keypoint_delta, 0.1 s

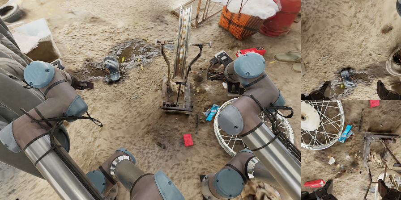R 331 655 530, 11 85 52, -99 8 9, 87. L -318 654 478, -2 87 49, -100 -2 1, 88. Camera 1092, 0 85 53, 100 0 0

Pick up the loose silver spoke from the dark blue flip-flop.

R385485511511475524513475538
